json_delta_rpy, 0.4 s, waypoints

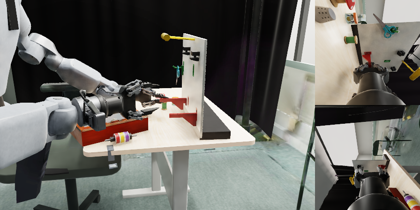R 468 46 185, 90 43 0, 1 0 -100, 69. L 559 361 82, 83 -56 0, 0 0 100, 14. Camera 350 -734 406, 15 94 -30, 99 -15 0

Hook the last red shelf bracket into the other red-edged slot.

{"right": {"position": {"x": -0.3, "y": 0.2, "z": -0.2}, "grip": 0.78}, "left": {"position": {"x": 4.0, "y": 0.7, "z": 1.8}, "rotation": {"roll": -0.3, "pitch": 0.9, "yaw": 0.4}, "grip": 0.00}}
